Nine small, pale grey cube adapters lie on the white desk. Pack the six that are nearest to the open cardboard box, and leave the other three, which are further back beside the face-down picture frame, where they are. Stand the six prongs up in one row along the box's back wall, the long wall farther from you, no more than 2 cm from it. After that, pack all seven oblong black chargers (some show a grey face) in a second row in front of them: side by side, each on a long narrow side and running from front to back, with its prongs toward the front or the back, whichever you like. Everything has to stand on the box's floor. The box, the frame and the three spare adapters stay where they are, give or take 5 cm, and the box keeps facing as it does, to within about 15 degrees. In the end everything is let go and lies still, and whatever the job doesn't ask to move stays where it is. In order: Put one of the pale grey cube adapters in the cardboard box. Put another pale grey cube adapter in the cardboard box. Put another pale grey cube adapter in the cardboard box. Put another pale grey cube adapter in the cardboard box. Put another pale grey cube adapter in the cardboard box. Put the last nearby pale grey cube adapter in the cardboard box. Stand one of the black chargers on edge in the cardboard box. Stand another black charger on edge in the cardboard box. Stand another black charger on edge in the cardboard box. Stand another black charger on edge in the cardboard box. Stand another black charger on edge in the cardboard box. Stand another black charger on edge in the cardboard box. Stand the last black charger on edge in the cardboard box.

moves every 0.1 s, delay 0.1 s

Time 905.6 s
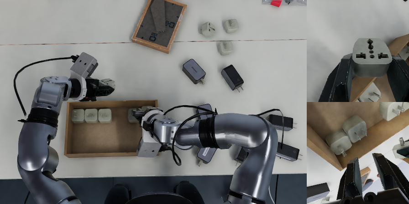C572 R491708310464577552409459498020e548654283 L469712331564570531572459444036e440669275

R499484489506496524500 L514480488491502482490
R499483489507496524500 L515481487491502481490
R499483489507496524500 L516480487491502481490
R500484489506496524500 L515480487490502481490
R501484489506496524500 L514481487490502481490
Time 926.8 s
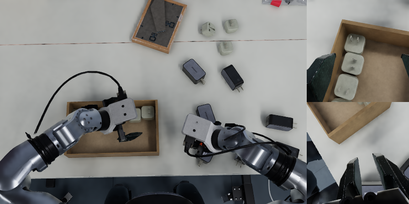C572 R522709293443580519534502594020e578668255 L491710309568568527528510404080e430665265

R524493489501506502500 L541498505501501494500e520519519
R524493490502506503500 L541497506501501494500
R524493491503506503500 L541496507502501493500
R523494493504506503500 L542498506501501493500
R520495496504506504500 L539497506501500493500
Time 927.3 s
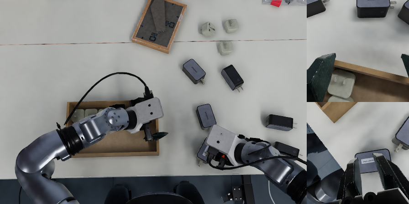C572 R535709287446581523543503590020e580652243 L508713310573564524526506404080e439672273

R513498498502506504500 L528495505502500495500
R512504498500506503500 L523495505502500495500
R513509496499505501500 L523495503501501495500
R515510496499505500500 L524495502501502495500
R514510496499504499500 L520494503502501496500
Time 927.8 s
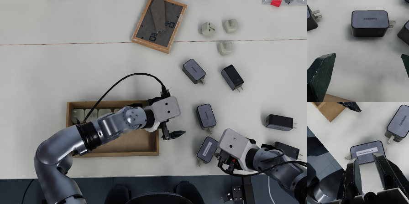C572 R539708285444578528547502588020e577643243 L518715311576561523527503404080e446676277

R512508497499503498500 L515494503502501497500
R509509497499502498500 L514493502502501497500
R507510498 L513493502502501497500
R507512499 L514492501503502497500
R507512499498502498500 L514492502503502497500
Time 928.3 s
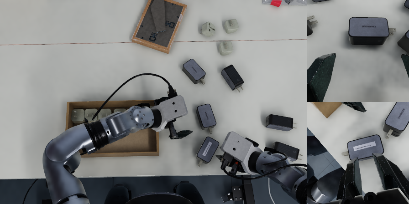C572 R541711285444577530549502587020e578644243 L523716311577560522527501404080e450678278

R507512499499502498500 L514492502503502497500
R506509499 L513492502503501497500
R506507499 L510491501503501497500
R506505499499502498500 L508490501503501497500
R506504499 L506490501502502497500
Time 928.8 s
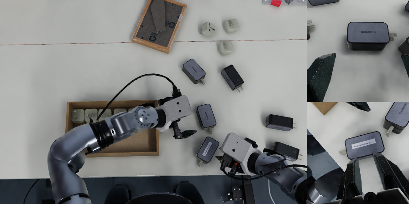C572 R542713285444577530549502587020e579647243 L525717312578559523527501404080e452679279

R506504499 L506491501502502497500
R505504498 L506491501502502498500
R504503499 L505492501502501498500
R503502499 L504493500
R502501499 L502496500
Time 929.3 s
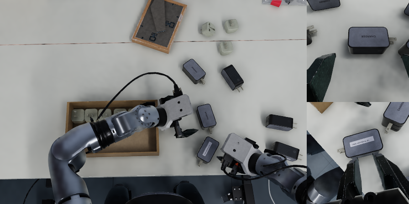C572 R543714284445578530551502586020e579647243 L527715312579557523526503404080e453679279

L501498500
hold
hold
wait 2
R500501500500500500540 L502502500
R499501501499500500540 L503504500
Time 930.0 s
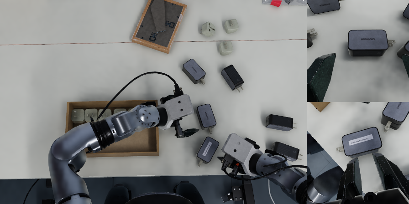C572 R543714284446578530551502586027e579647243 L527715312579556523526503403080e453679279

R499502501500500500540 L505508500500499501500
R499502501500499500527 L506511501
R498501501501499500515 L508515500499498502500
R499501501500499500505 L508518501499498503500
R497504502 L508518501499499503500
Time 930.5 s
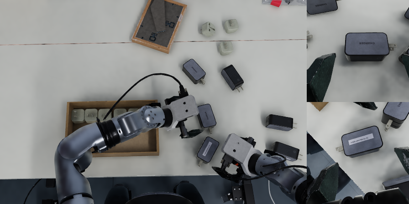C572 R543715284446579530551503586079e579649243 L531717312579557523526503404080e456680280

R496507503 L507518502
R494512504 L504516501
R494514505501500498500 L502513500
R494514505 L501510500
R496511505 L502508499
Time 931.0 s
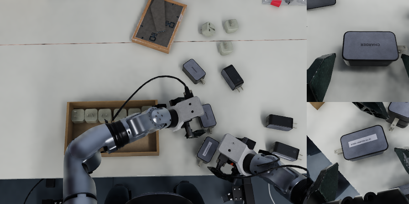C572 R541720285445578530552504586079e581656242 L534722313578558524527503404080e461683280

R496507504 L501507498
R498506504 L501507498
R498507504 L501508498
R497507503 L501508498
R496507503 L502508498
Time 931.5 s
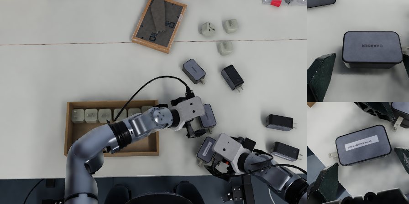C572 R539724286446579530552503586079e582662242 L535724314577558524528503404080e462683279

R497505502 L501507498
R498503502 L500506498
L500505497
R499499502 L499504497
R499499501 L499504497
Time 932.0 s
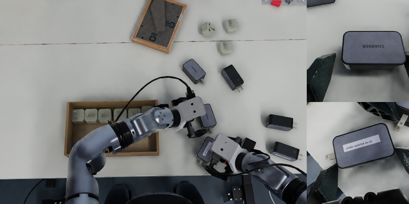C572 R539726287447579530552502586079e582665243 L535725314577559524528503404080e463684279

R498498501 L499503497
R498498501 L500502498
R498499501
hold
hold
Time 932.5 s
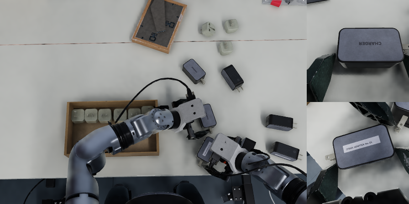C572 R538726287447579530551502586079e582665243 L535726313577559523527503404080e463684279

hold
hold
L500500500500499500476
L500500500500499500476
L500500500500500500486
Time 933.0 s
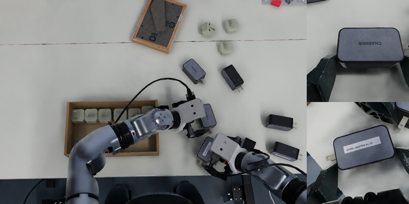C572 R538726287447579530551502586079e582665243 L535726313577559523527503404068e463684279

L499500500500500500491
L499500501500500500491
L499500501500499500491
L500493501
L500486500
L500474500
L502462501
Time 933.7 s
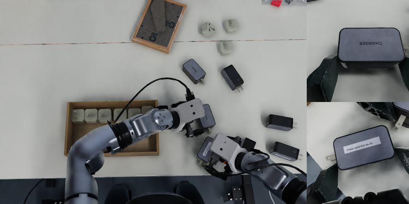C572 R538726287447579530551502586079e582665243 L534724313576561524528503404066e462682280

L494459499500501502490
L486463497499502507490
L474473495498502512490
L469482493497502515490
L464488493497502517490
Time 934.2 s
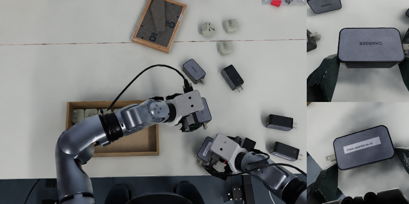C572 R538726287447579530551502586079e582665243 L527711313569568523526506404066e457672282

L464490493497503517490
L462492494497503517490
L460494494497502518490
L460494495497502518490
L460494495497502519490
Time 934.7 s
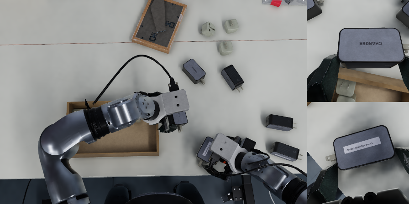C572 R538726287447579530551502586079e582665243 L511707310550585517520508402066e452661281

L459494496498502519490
L457494498499502519490e493483494
L457494498499501519490
L457493499499501519490
L458492499499501520490
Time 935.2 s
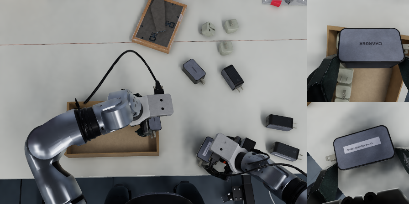C572 R538726287447579530551502586079e582665243 L494704306526596510513507401066e449652279

L456493499499501520490
L456494498499501520490
L455494499499501519490
L456494499499501519490
L456494499499501520490
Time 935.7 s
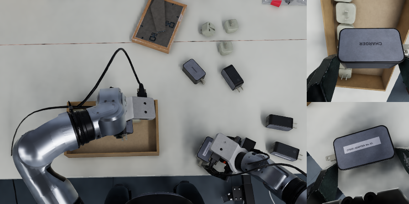C572 R538726287447579530551502586079e582665243 L477701304498600507507507401066e448643275

L456494499499501520490
L455493499499501520490
L455493499499501520490
L455493499499501520490
L456499498499501519490
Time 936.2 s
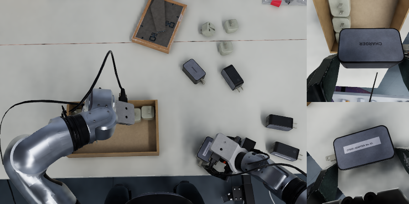C572 R538726287447579530551502586079e582665243 L460698302471596504502505400066e447638272

L458504498499501518490
L471505500499501513490
L483510502501500508490
L491515503501500504490
L493518503502499503490
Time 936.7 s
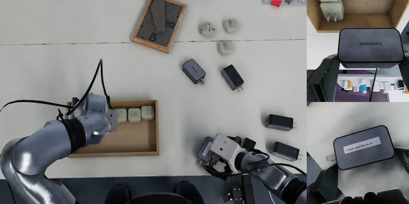C572 R538726287447579530551502586079e582665243 L448701299454589501499501400066e446638271

L495514504502499503490
L497507505503499502490
L498505504
L498505504
L498507503
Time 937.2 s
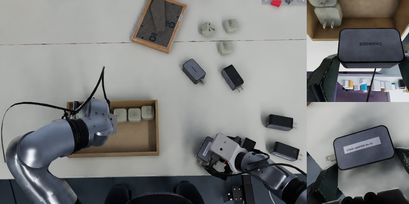C572 R538726287447579530551502586079e582665243 L447707300452588502498501400066e446642274

L498507503
L498507504
L498506504
L498503504
L498500503
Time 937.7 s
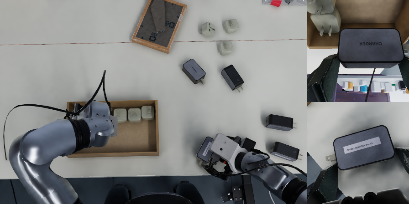C572 R538726287447579530551502586079e582665243 L447711299452588502498501400066e446644275

L498499503
L498499503
L498499503
L498499503
L498499502
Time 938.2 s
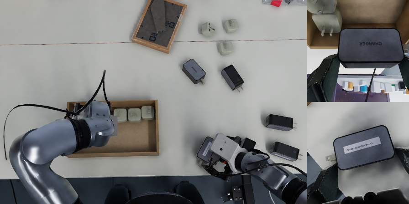C572 R538726287447579530551502586079e582665243 L447711300452588503498502400066e446645275

hold
hold
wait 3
L500507501499500500490
L500514501
L500518501
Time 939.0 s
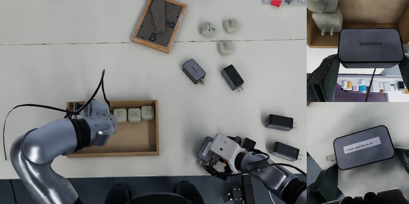C572 R538726287447579530551502586079e582665243 L446712300451587502500502400066e447646276

L501515502
L502512503
L502510502
L502508502
L502507502501500498490
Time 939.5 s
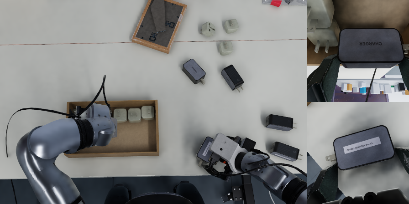C572 R538726287447579530551502586079e582665243 L446719300451587501499501400066e447651278

L502507501
L502507501
L502507501
L502504501
L502501501
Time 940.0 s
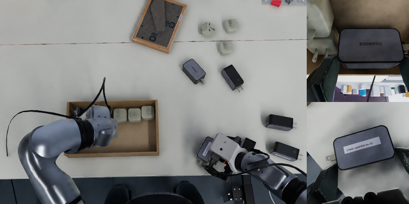C572 R538726287447579530551502586079e582665243 L446722300452588502499502400066e447653278

L502499501
hold
hold
hold
hold
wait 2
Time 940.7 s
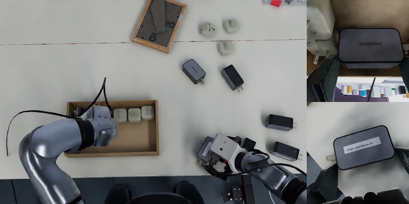C572 R538726287447579530551502586079e582665243 L446722301453588502499502400066e447653278

hold
R500500500500500500477 L500500500500500500514
R500500500500500500477 L500500499500500500507
R500500500500500500486
R500500500500500500491
R500500500500500500491
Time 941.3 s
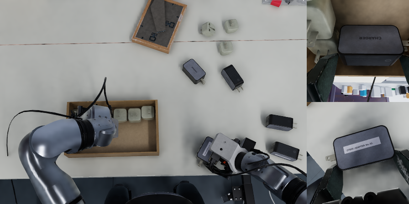C572 R538726287447579530551502586066e582665243 L446722301453588502499502400073e447653278

R500500500500500500491
hold
R500492500 L500499500
R499484500 L500498500
R488476504501497506490 L500491500
R477473507503494512490 L501485499
R468475510504492516490 L506476499499500494500
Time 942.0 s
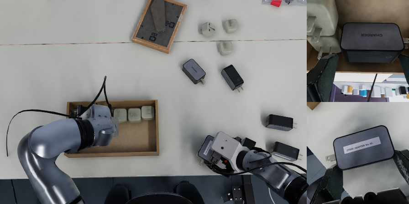C572 R537721287445578529549502587066e582662243 L447719301453588504499504400073e446651277

R465479510505491517490 L511471498498500489500
R464482511505490518490 L519472498498500482500
R466484511505490517490 L526476498498502479500
R467484512506489516490 L529477498498502477500
R467485510505489516490 L530476500499503476500
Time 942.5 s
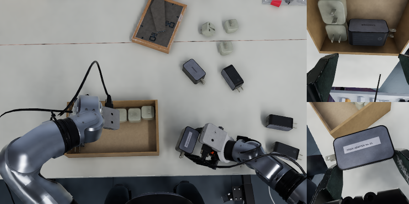C572 R523713291425561525537508593066e581670246 L451708302469595503502504400073e442643272

R467485510505490516490 L530476501499503476500
R467485510505490516490 L530475502500502476500
R467485510505490516490 L531474502500502476500
R467485510505489516490 L531473502500502475500
R467484510506490517490 L531472502500502475500
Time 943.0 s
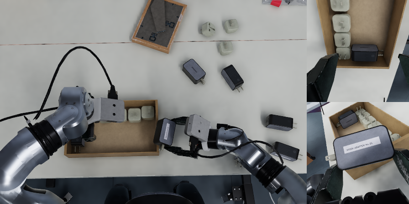C572 R507707296408536514518509598066e575683253 L464697302507600504502504400073e436641265

R469485510506490516490 L530472502500502476500
R479489506504493511490 L522481502500501483500
R483490506504494509490 L519484501500501485500
R484490505504495508490 L517486501500501487500
R482488505504494509490 L517485501500501487500
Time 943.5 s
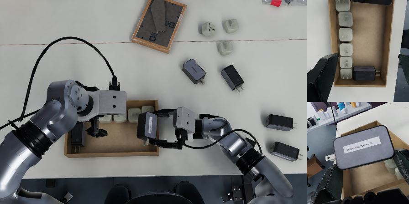C572 R496703299402518505506506600066e566691260 L473688303533594504502504400073e434642263

R485490504504495508490 L515488501500501488500
R490493502503496505490 L510492501500501492500
R492493501503497504490 L509497501501500494500
R493493501503497504490 L509500501501501496500
R491492501503497505490 L510503500500501496500
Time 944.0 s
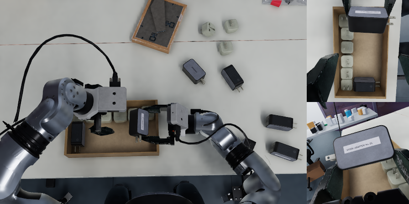C572 R491701301400510500501504600066e561693263 L477685303544590505503504400073e434642262

R491492501503497505490 L511503500500501496500
R491492501503497505490 L512503500500501496500
R491492501503497505490 L511502500500501496500
R494493500502497503490 L508501500500501497500
R496493500502498502490 L505499500
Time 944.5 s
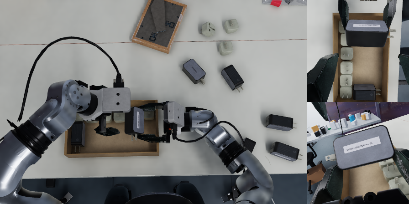C572 R489700302400505498498503600066e557695264 L480687303548588505503504400073e434643263

R497494499 L504498500
R497494499 L504498500
R497494499 L503499500
R497494499 L502499500
R498495499
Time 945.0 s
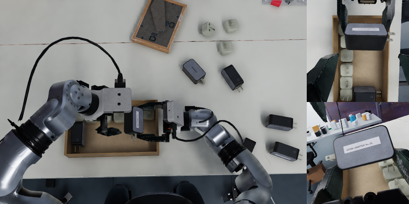C572 R488700302400504497497502600066e557695265 L481686303549587504502504400073e434644263

R498496499
R499497499
R499498499
hold
hold
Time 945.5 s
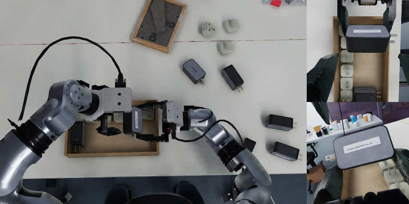C572 R488699302400503496496501600066e557694265 L481686303549587505502504400073e434644264

hold
L502505500500500500507
L505509500500500500507
L507513500501500500505
L508513499
L506512499
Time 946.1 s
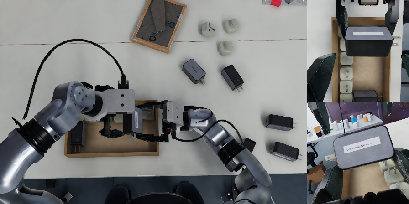C572 R488699302400503496496501600066e557694265 L482689303549587505502504400079e434644265

L505510499
L504507499
L504506499
L504507499
L504508500
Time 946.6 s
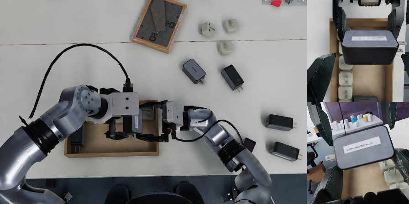C572 R488699302400503496496501600066e557694265 L485693303549587505502504400080e435646266

L504507500
L502504500
hold
hold
hold
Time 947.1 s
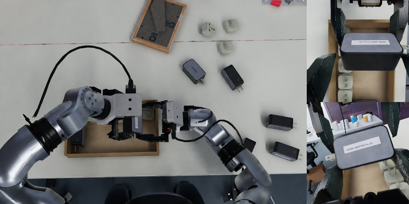C572 R488699302400503496496501600066e557694265 L486695303549587505502504400080e435646267

L500501499500500500476
L500501499500500500476
L499501499500499500486
L499500500500499500491
L499500500500500500491
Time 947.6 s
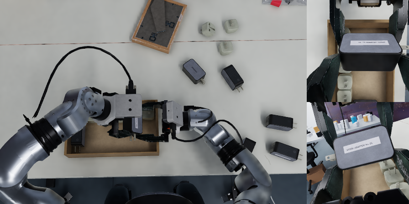C572 R488699302400503496496501600066e557694265 L486695303549587505502504400066e435646267

L500500501500500500491
hold
R501500501500500500514 L499500501
R501500500500500500507
R507500500 L498497500
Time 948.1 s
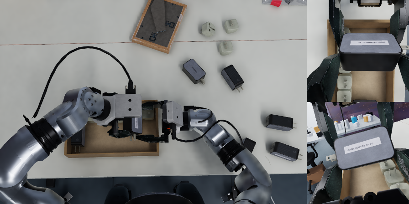C572 R488699302400503496496500600071e557694265 L486695303550587505503504400066e435646267

R512501500 L498494500
R524502503499502498500 L494492500
R532503505498503497500 L492490501501500502490
R534507515496509493500 L485490501501500506490
R530509523494514490500 L481492500501500509490
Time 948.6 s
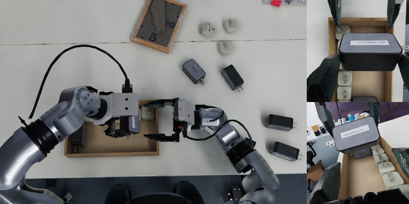C572 R496699304400506500500501600072e561693264 L484693303549587505502504400066e434646266

R529512529492518488500 L476500500500499513490
R529513530492519487500 L475506500500499515490
R529512531493519487500 L475511499500499517490
R529512531493519486500 L475513498500500518490
R529512532492519486500 L475514498500500518490
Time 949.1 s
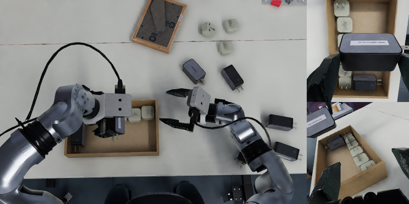C572 R508704315406524522525508596072e566688263 L474694302532595505502504400066e435643264

R531513532492520486500 L474514499500500518490
R532514532492520486500 L474513499500500518490
R534516531492521486500 L474513499501500519490
R534516531492520485500 L474514499501500518490
R534516529492519485500 L475514499501500517490
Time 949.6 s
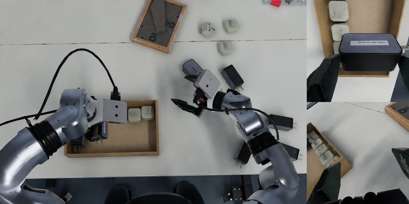C572 R518707328421544543552509585072e567683266 L464700301507600503501503400066e436643266

R526513520494514489500 L482510500501500512490
R523513516495512490500 L486509500501500510490
R521510515496511491500 L490509500500500508490
R521509516496511491500 L490509500500499507490
R519509514496509492500 L491508501501499506490
